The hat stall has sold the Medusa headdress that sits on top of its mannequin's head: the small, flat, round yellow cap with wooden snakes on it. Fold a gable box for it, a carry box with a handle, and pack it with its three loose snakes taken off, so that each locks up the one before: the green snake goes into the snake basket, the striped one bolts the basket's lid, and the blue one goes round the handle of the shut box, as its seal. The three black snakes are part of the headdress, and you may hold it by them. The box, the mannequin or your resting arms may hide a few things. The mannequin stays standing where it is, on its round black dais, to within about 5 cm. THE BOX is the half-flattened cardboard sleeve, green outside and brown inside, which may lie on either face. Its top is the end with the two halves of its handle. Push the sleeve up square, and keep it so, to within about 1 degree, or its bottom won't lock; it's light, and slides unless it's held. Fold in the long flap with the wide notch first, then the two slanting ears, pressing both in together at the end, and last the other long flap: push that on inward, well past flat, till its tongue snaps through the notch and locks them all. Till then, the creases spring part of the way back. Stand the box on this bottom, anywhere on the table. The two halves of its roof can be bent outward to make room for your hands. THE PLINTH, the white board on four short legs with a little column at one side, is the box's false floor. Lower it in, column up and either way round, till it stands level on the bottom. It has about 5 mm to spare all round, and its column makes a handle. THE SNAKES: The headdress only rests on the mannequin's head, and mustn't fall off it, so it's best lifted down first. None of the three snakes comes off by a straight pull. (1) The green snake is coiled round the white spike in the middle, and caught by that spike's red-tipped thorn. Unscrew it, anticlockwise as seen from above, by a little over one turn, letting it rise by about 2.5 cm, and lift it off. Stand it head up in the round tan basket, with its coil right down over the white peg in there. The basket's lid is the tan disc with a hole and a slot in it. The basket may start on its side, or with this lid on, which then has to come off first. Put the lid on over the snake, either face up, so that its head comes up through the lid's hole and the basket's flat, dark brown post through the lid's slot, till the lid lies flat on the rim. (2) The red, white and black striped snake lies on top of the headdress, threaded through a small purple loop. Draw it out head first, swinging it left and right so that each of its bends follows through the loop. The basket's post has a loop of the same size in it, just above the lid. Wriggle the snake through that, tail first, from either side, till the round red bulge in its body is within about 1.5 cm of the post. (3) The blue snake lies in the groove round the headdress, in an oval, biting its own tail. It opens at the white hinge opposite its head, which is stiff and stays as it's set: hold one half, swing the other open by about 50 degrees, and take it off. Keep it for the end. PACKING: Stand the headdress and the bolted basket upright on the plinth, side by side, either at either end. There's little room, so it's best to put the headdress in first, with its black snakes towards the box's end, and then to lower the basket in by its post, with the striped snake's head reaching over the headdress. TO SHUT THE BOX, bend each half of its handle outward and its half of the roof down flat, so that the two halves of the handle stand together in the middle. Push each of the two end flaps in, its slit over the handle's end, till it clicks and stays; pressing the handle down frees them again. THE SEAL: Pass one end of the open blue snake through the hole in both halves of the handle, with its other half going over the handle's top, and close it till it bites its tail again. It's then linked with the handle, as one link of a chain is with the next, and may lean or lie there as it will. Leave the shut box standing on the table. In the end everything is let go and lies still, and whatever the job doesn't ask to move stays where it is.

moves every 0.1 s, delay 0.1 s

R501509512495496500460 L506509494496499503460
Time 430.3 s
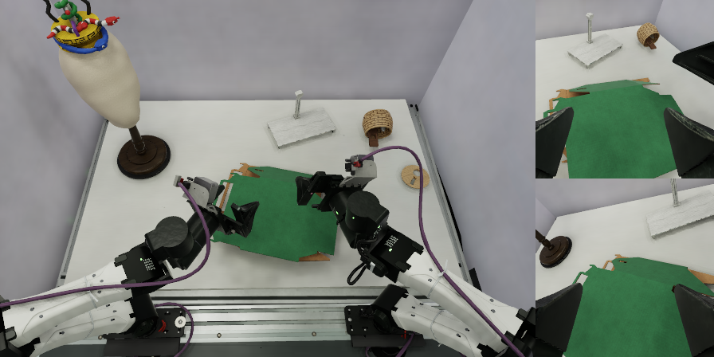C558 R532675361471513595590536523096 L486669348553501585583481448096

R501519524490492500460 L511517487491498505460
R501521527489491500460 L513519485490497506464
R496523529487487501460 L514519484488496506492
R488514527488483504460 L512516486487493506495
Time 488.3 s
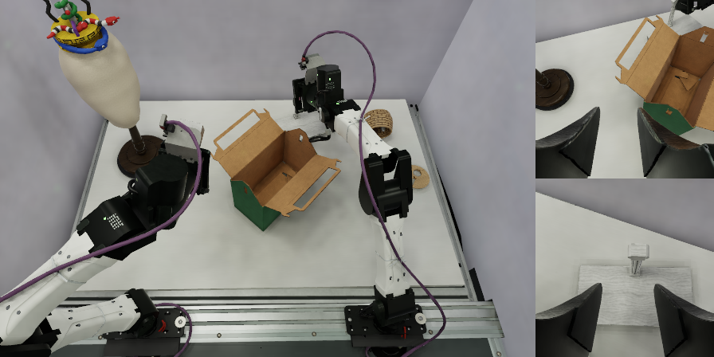C558 R530699450467545583593500537054 L462649359515527595598508482040

R509496503 L481462513507496493500
R509496502 L482465514507496495500
R509497502 L475462519508493496500
R508497502 L480465514508495497500
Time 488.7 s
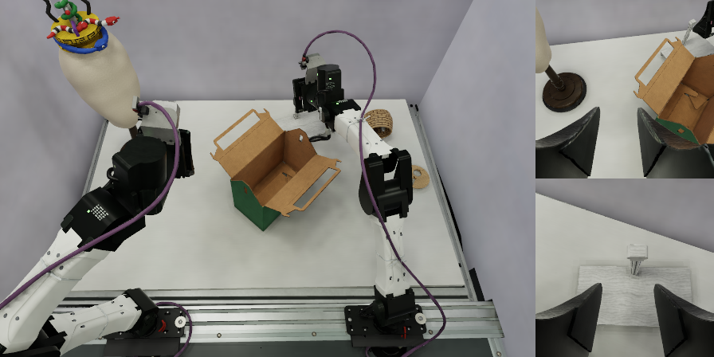C558 R531698450467545583593500537054 L454642364506523597600504493040

R508497502 L479463513508496497500
R508497502 L478461514509495498500
R507497502 L472457519509493498500
R507497502 L479463514509495498500
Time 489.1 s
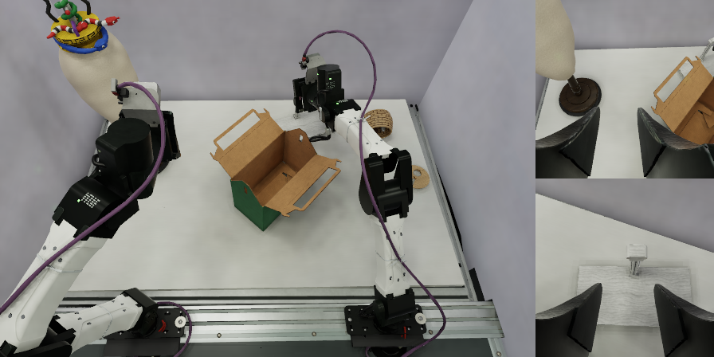C558 R531698450467545583593500537054 L445635369496520598600504504040

R507497502 L480464514508496499500
R505497501 L478463514509496499500
R504497501 L472456518510494499500
R504497501 L479462514509495499500
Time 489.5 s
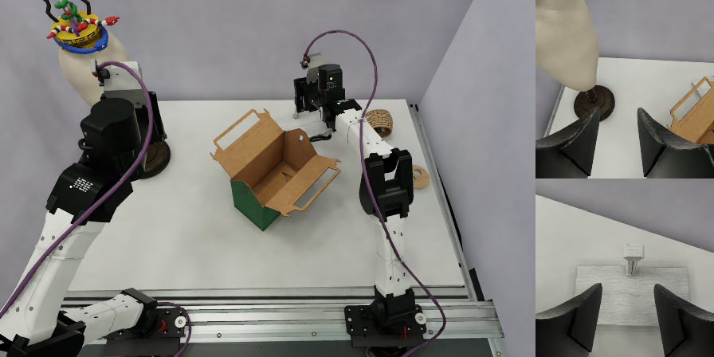C558 R532698450468545583593500536054 L437629375486517598599504514040

R504497501 L480462514509496499500
R504497501 L479462514509496500500
R504497501 L470457517510493500500
R503497501 L478462513510495500500
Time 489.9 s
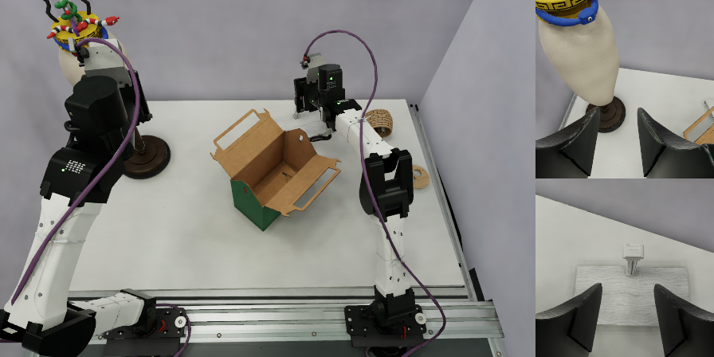C558 R532698450468545583593500536054 L429622380476513596597503524040

R503497500 L479463513509495500500
R501497500 L478463514509495500500
R500497500 L470457518510493500500
R500497500 L476464514509495501500
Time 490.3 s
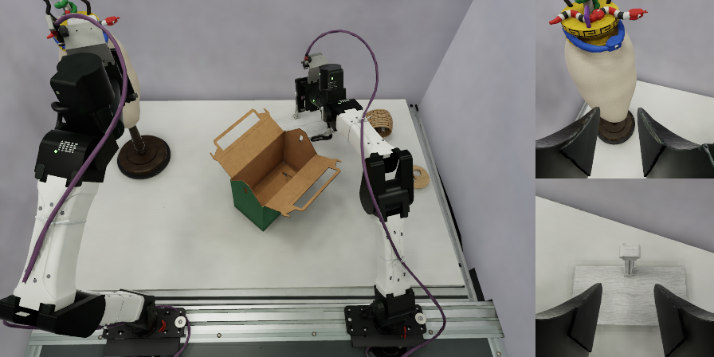C558 R533698451468545584594500535054 L420615385467510594594502533040

R500497500 L478470517508496501500
R500497499 L479473520508497501500
R500497500 L474470525509497501500
R500497500 L479473521508498501500
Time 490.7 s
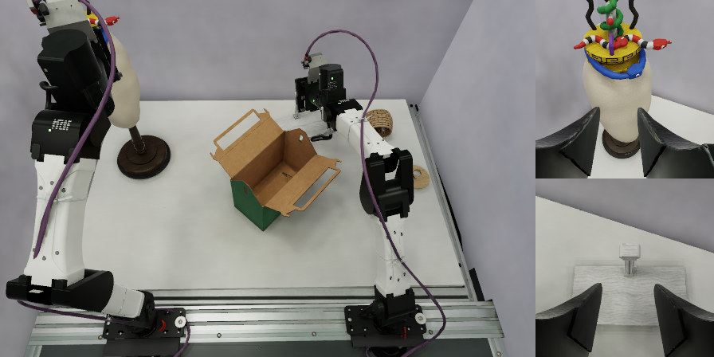C558 R533698451468545584594500535054 L412610392458507591591501542040

R500497500 L486478520507501502500
R500497500 L493480517507503502500
R500497500 L494481516508504502500
R500497499 L494481515508504501500
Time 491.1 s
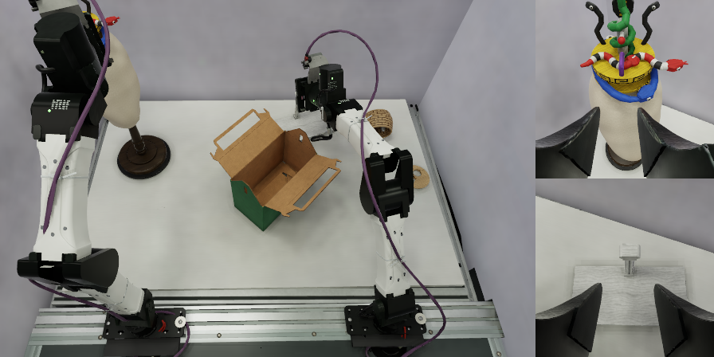C558 R533698451468545584594500535054 L406610399454507589589501546040

R500497500 L495480513508504501500
R500497500 L497476511510504501500
R500497499 L498475509510504501500
R500497499 L498474508510504501500
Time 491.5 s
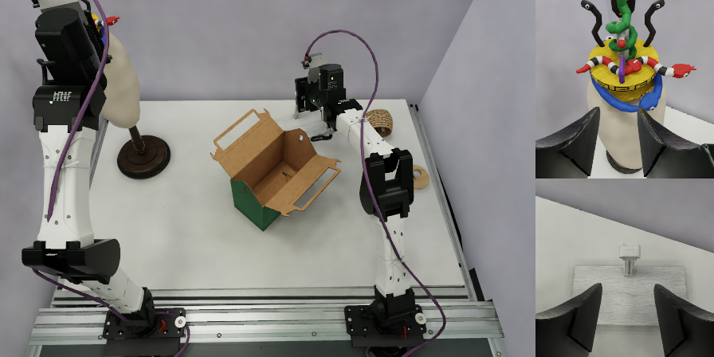C558 R533698451468545584594500535054 L404612404454509589589502546040

R500497500 L498473508510504501500
R500497500 L498474509510504501500
R500497500 L499475506510504502500
R500497499 L500476503510504502500
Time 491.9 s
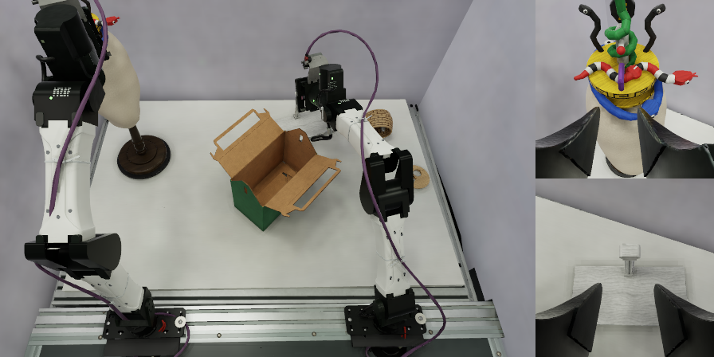C558 R533698451468545584594500535054 L403612406455509589589502545040

R500497499 L501474501510503502500
R500497499 L501475500510503501500
R500497500 L501476500509503501500
R500497500 L501476500509503501500
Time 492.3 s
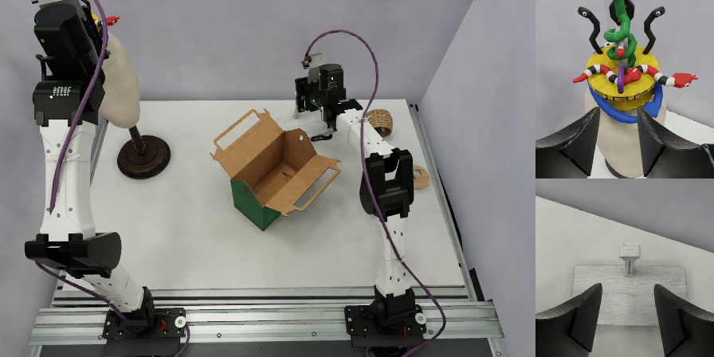C558 R533698451468545584594500535054 L403612407455508589589502545040

R500497500 L501476500509503501500
R500497500 L501476500509503501500
R500497500 L501476500509503501500
R500497500 L501477500509503501500
R500498500 L501481500507502501500
R500497500 L501488499505502501500
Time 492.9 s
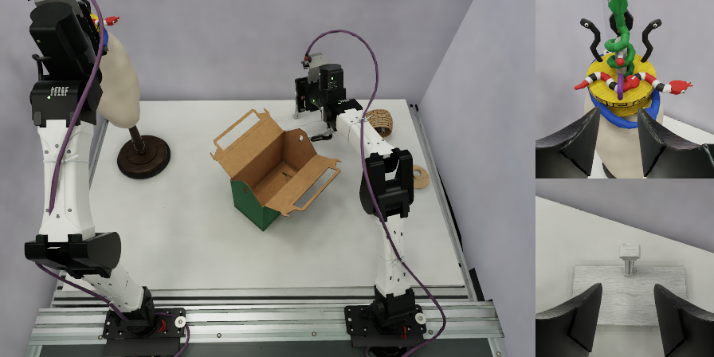C558 R533698451468545584594500535055 L403609407456504590590500544040

R500497500 L501492498503501501500
R500497500 L501494499
R500497500 L501496498
R500497500 L501496498
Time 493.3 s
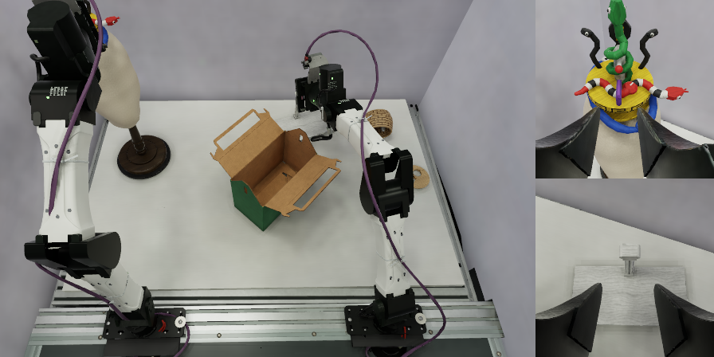C558 R533698451468545584594500535054 L403607407457502590590499543040

R500498499 L501497498
R500498499 L501497498
L501497498
L501497498
L501497498
L501497498
L501498498
L501498498
L501498498
L501498498
R498505507 L497498506
R495511514 L493499514
R494515520 L490500520
R493525522 L489504523
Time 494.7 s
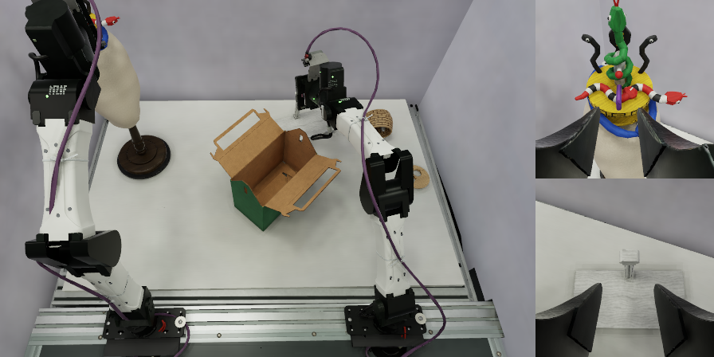C558 R532694452468541585594500535054 L402605409457499590590498543040

R494543518495500498500 L491508522
R495549510493500498500 L495507514
R496546507492499498500 L496507509
R496537507494499498500 L497509505
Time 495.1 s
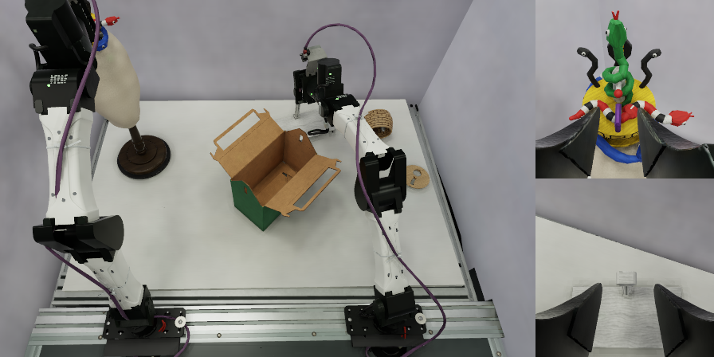C558 R531696458468539586594499535055 L399606415457499590590498543040

R495533508495499498500 L496509506
R495535508494499498500 L496511508
R495539507493499498500 L496513510
R495542506492499498500 L496514512
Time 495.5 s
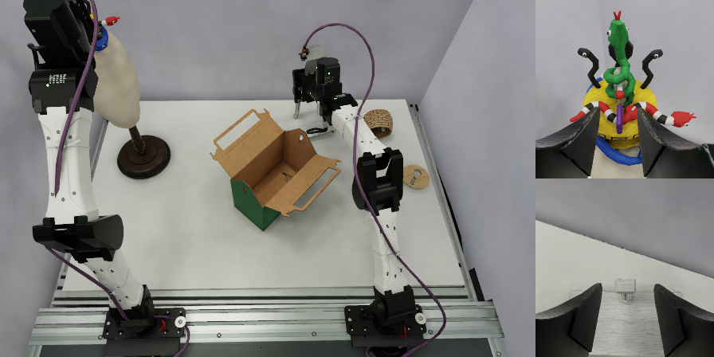C558 R530696460468537587594499535054 L399606415457498590590498543040

R496542503492499498500 L496515511
R497539500492499498500 L497514510
R497536499493499498500 L497514508
R497533499493499498500 L498512508
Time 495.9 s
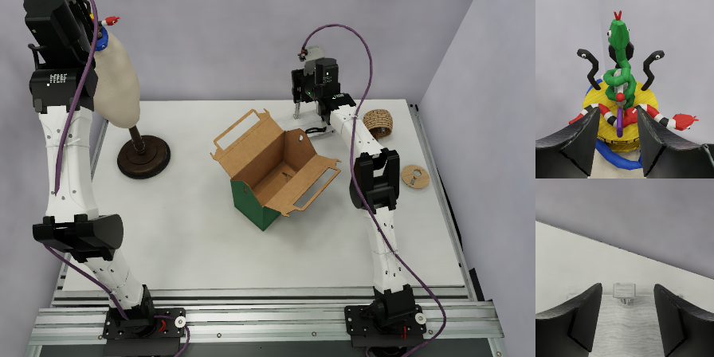C558 R530698462468538587594499535054 L398606416457498590590498543040

R497533499493499498500 L498513508
R497533499493499498500 L498511507
R497533499493499498500 L498511506
R497534499493499498500 L498511506
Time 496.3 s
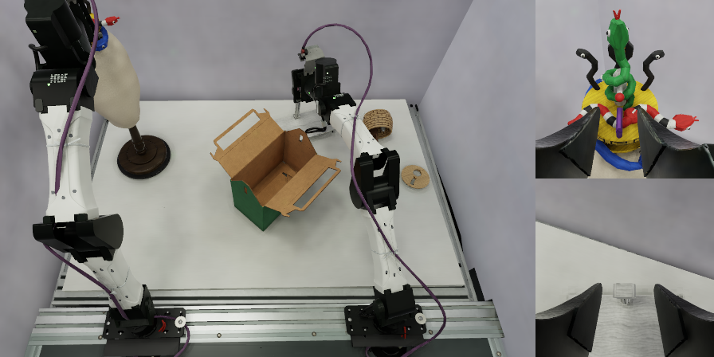C558 R530698462468538587594499535055 L398607416457498590590498543040

R497533498493499498500 L498511506
R497528498494499498500 L498511506
R497522499496499499500 L498511506
R497521499496499499500 L498511506
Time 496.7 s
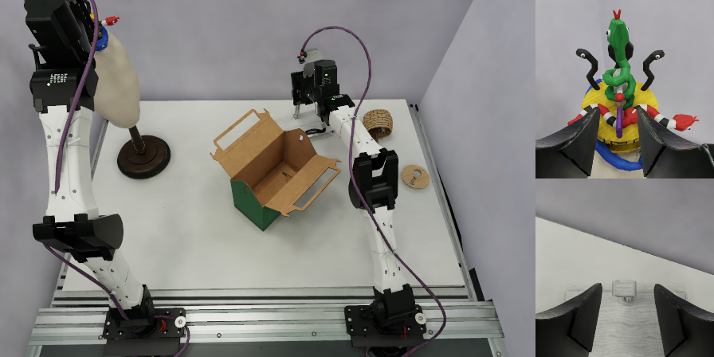C558 R530701462468541586594499535055 L398607416457498590590498543040

R497521499496499499500 L499511506
R497521499496499499500 L499510506
R497521499496499499500 L499509505
R497521499496499499500 L499507504
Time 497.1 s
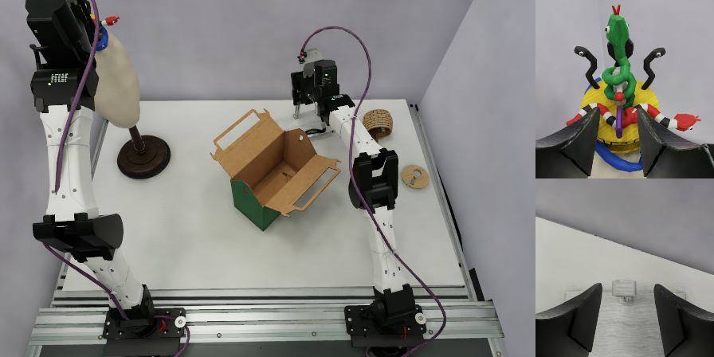C558 R530702462468541586594499535055 L398608417457499590590498543040

R497520499496499499500 L499505503
R497515499497499499500 L499504502
R498507498 L499504502
R498498499 L499504502
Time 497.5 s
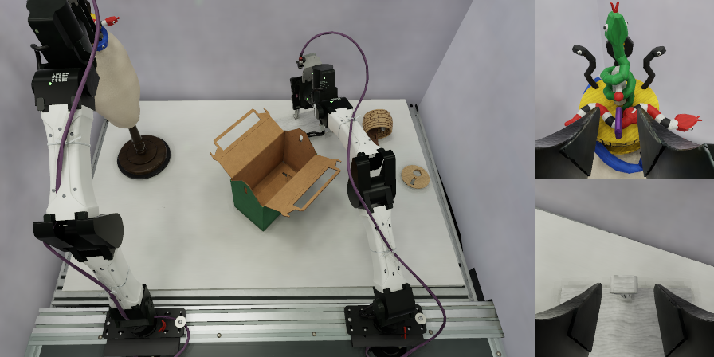C558 R530708462469544584594500535055 L398608418457500590590498543040

R498495500 L499504502
R498495500 L499504502
R498494500 L500504502
R498495500 L500503501
R498495500 L500502501
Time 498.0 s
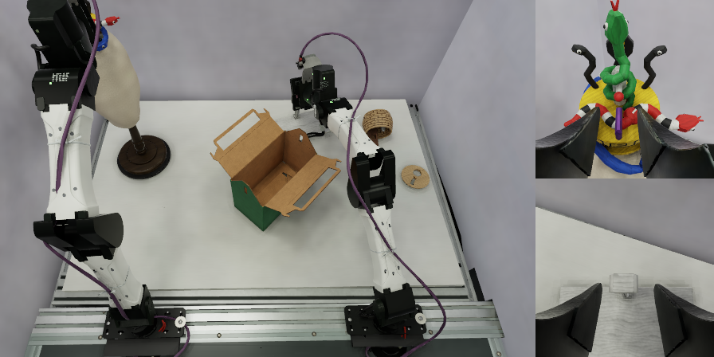C558 R530708462469545584594500535055 L398609418457500590590498543040

R498495500
R498495500
R498495499
R498495500501500500460 L500501499500499501460
R498495500501500500460 L500500499500499501460
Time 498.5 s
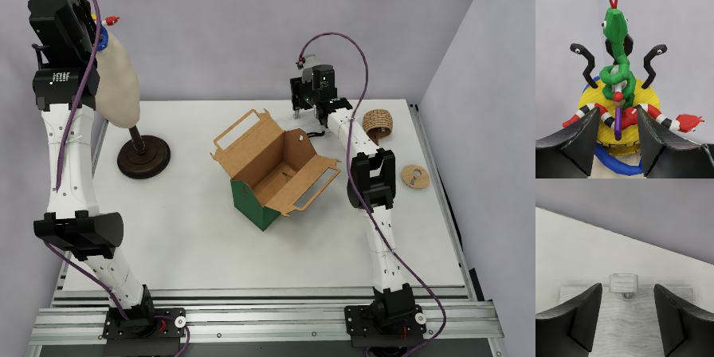C558 R530708462469545584594500535050 L397609418457500590590499543033

R498495500501500500460 L500500499500500500474
R498495500501500500476 L501499497500500500494
R498495499501500500476 L501499497500500500494
R499495500501500500475 L501499497500500500494
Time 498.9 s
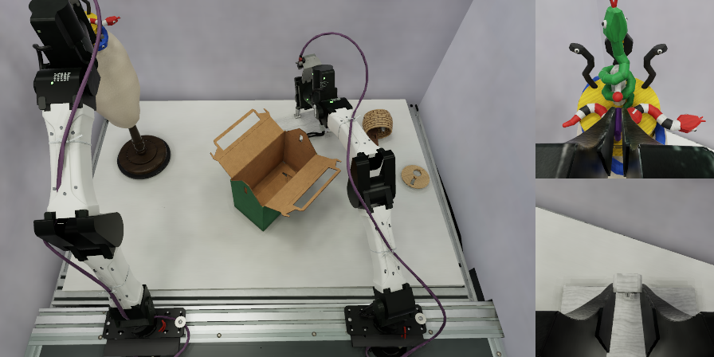C558 R530708462468545584594500535025 L397610419457500590590499543007

R507483495 L501496497
R513470491 L501492496502500501494
R518458486 L502488496503500501494
R518457485 L502488496503500501494
R523445483 L502484495504500501494
R524436482505499501490 L502480494505500502494
R524433478504499500490 L502477494506500502494
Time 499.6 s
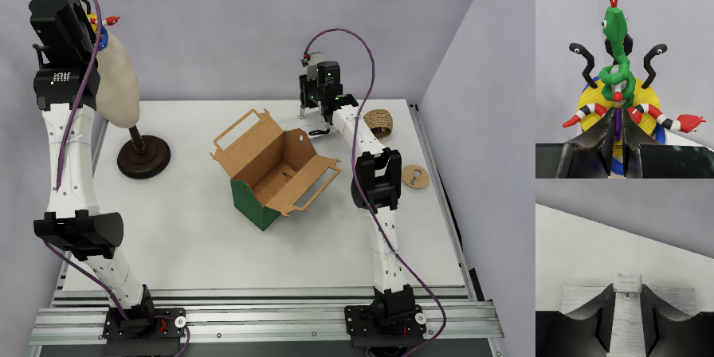C558 R534703459470548583594501534025 L397610419457500590590499543007

R518442480504498500490 L502477494506500502494
R518443478504498500490 L502473493508500502494
R518448474504497500490 L503470492509500502494
R521449470502497500490 L503467491510500503494
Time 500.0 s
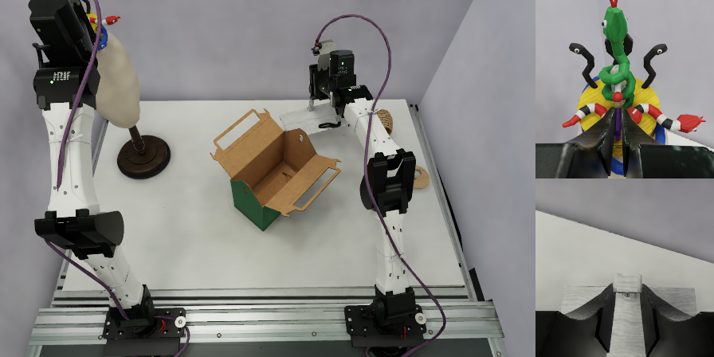C558 R540691455471546584594500533025 L397609419457500590590501543007

R518455474503497500490 L503466491510500502494
R519450474504498500490 L504464490511500503494
R519451470504497500490 L504461489513500503494
R520452465503497500490 L505460488513500503494
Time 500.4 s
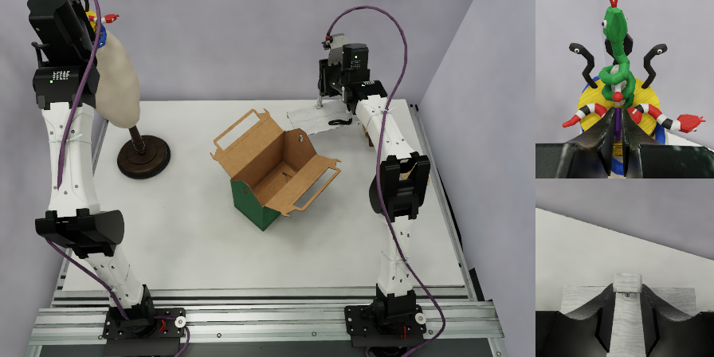C558 R545682449471546584595500533025 L397608419457499590590502543007

R517458471503497500490 L505460489513500502494
R518455470503498500490 L505458488514500502494
R518455469503497500490 L505455487516500503494
R519456465502497500490 L505453486516500503494
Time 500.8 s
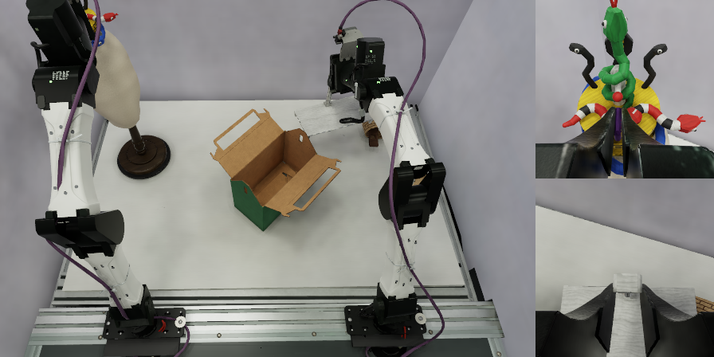C558 R551672442471546584595500533025 L397607419457497590590502543007

R516461469502497500490 L505455487516500503494
R518459468503497500490 L506458483515500502494
R517459467503497500490 L508459480514500502494
R519458464502497500490 L509460477514500502494
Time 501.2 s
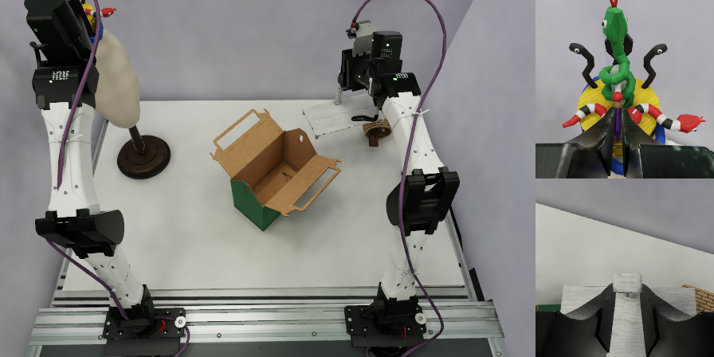C558 R556664436471546584595501533025 L397605419457493590590503543007

R515463469502497500490 L509458475514500502494
R510458465503495500490 L511452470515500502494
R505452462504493500490 L512447467517500502494
R502447457505491500490 L512448466517500501494
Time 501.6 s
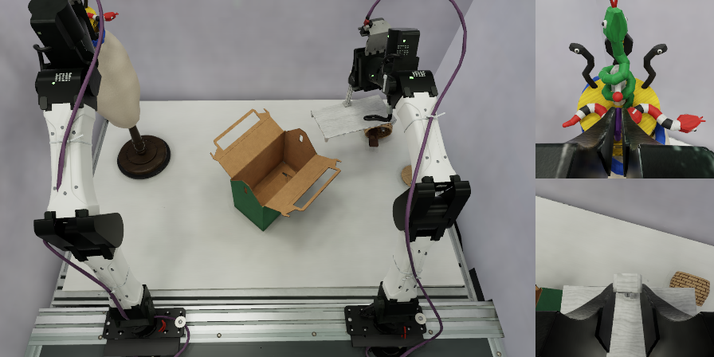C558 R561659429471548583594502533025 L397606419458494590590504542007

R487451458506487500490 L512450466516500501494
R472460461506484500490 L511451467516499501494
R458471464505481500490 L511454468515499501494
R463481473503484500490 L509458472514499501494
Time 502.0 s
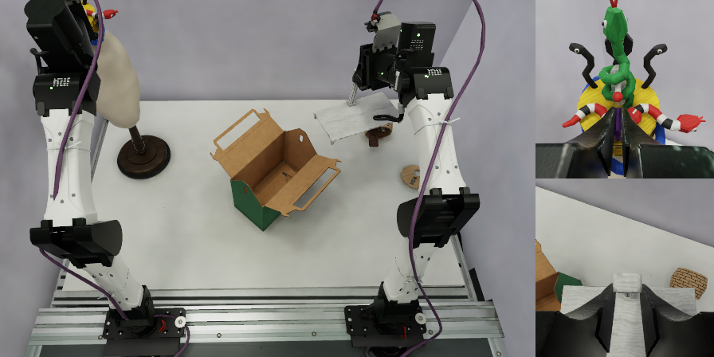C558 R559649421464547581592501540025 L400603415459491591591503541007

R456486476503482500490 L507460475513499501494
R456487477503482500490 L505461477513499501494
R452486477505481500490 L505462478513499500494
R459485480505484501490 L505463479513499500494
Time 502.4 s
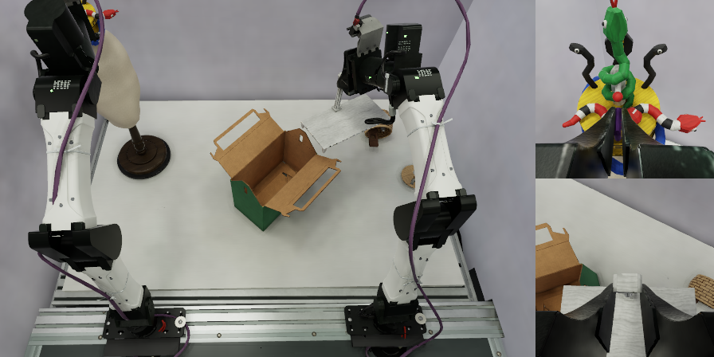C558 R548650416454548575585502552025 L400602414459490591591504542007

R457486479505484501490 L505462478513499500494
R458488479504484501490 L505462478513499500494
R453490478504483501490 L505462478513499500494
R460490480504485501490 L505461478513499500494
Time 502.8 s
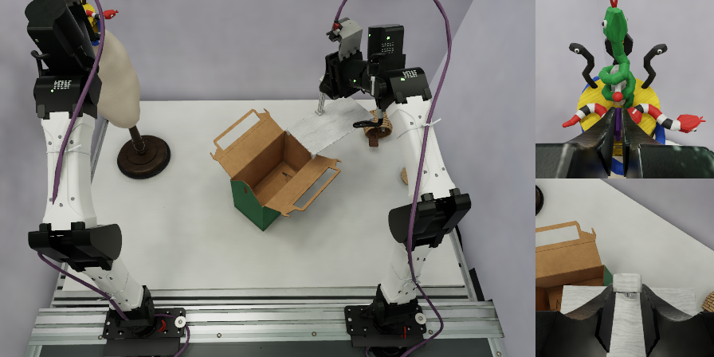C558 R536649413445548569578501562025 L400602414458490590591504542007

R459492479503487502490 L506461478513499500494
R460494479503489502490 L506461478513499500494
R456496477503490501490 L506461478513499500494
R462497480503492501490 L506461478513500500494
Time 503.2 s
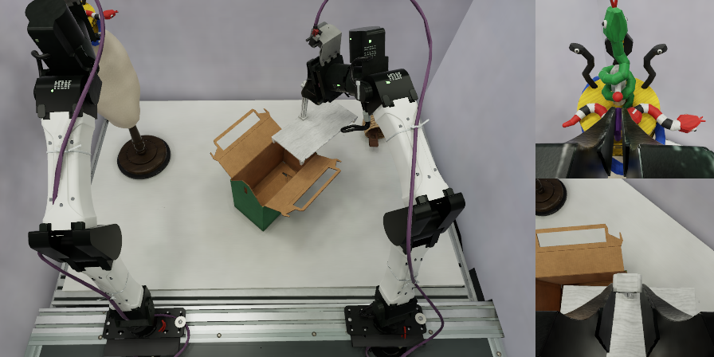C558 R524650408437547562571501571025 L400602414458490590590504542007

R464496479503495502490 L505461478513500500494
R467494480504499502490 L505463479512500500494
R467493479505500503490 L504467481511500500494
R470488479505500503490 L504471484510500500494
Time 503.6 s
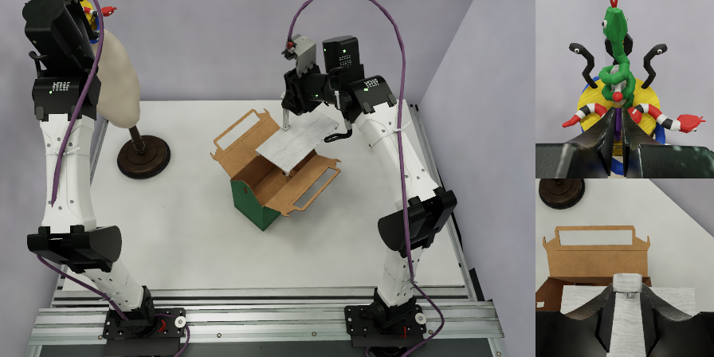C558 R512654403434550557566502575025 L401599412458487590591502542007

R475487482506501504490 L504473486509500500494
R484488488506502505490 L503474486509500500494
R488492490506503504490 L503474486509500500494
R489492491505502504490 L504474486509500500494
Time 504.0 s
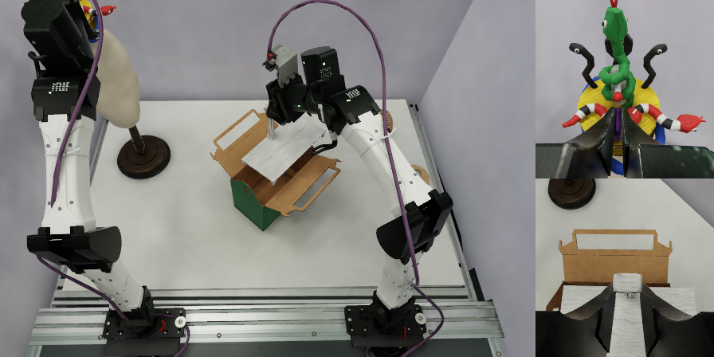C558 R504657398434550556565501576025 L401599412458487590591502542007

R489489492506501504490 L504474486509500500494
R490487492506501505490 L504474486509500500494
R492486491505501505490 L503474486509500500494
R493486491505501505490 L503474486509500500494
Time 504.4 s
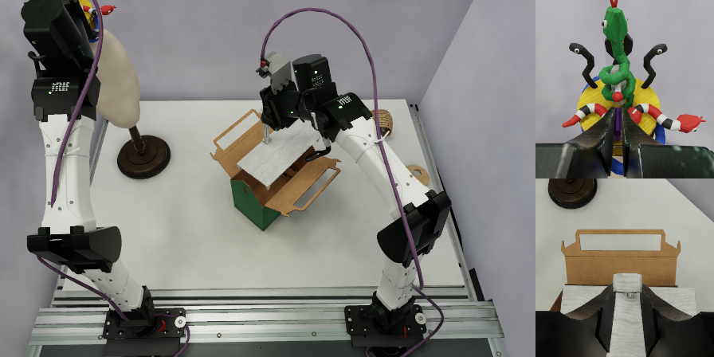C558 R501660397435550557566501575026 L401598412458486590591502542007

R492485491505500505490 L503476487508500500494
R493486491505500504490 L503479488507500500494
R495485492505500504490 L503482490506500500494
R497484493505500504490 L503484491506500500494
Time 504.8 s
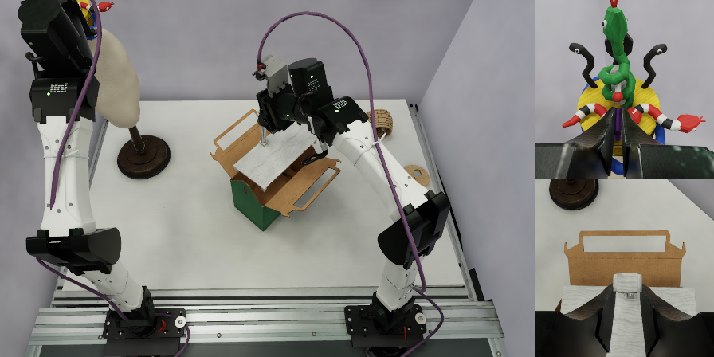C558 R499661396435549557566501575026 L401596411458484589591501542007

R499484493504500504490 L502484491506500500494
R500483494504500504490 L502484491505500500494
R499483493504500504490 L502485491505499500494
R499483493504500504490 L502486492505499500494
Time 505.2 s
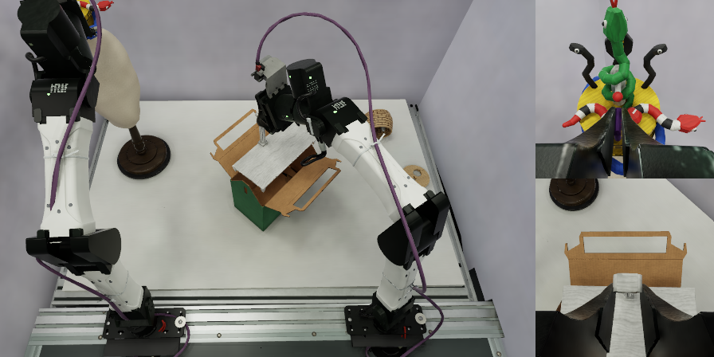C558 R498661396435549557566501575026 L401596411458483589591501542007

R499484493504500504490 L502486492505500500494
R499484493504500504490 L502486492505500500494
R499483493504499504490 L502486492504500500494
R499483493504499504490 L502486492504500500494
R499483493504499504490 L502486492504500500494
R500484493504500504490 L502486492504500500494
R500484493504500504490 L502486492504500500494
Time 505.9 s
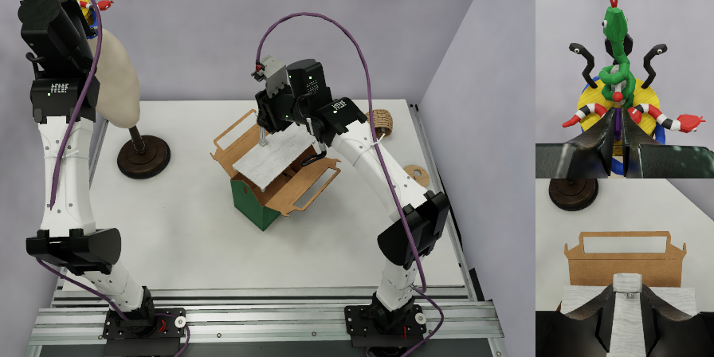C558 R499661396435549558566501575026 L401596410458483589590501543007

R500485494504500504490 L502486492504500500494
R498487495504499503490 L502488493504500500494
R498491496503499502490 L501491494503500500494
R498492496502499502490 L500494496
